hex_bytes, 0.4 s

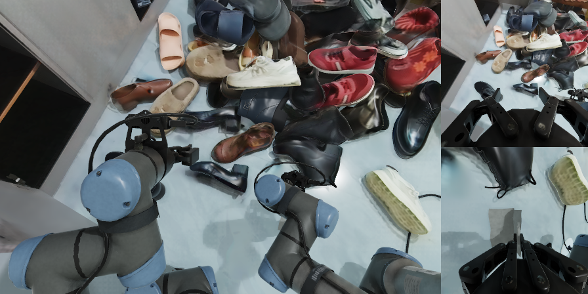R 203 978 60, 43 89 -15, 84 -45 -30, 9. L -158 649 201, 5 88 48, 100 -2 -8, 88. Camera 1072, -6 95 29, 100 6 0

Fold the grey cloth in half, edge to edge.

8006E683178F7FC800FFF800800800800800800000
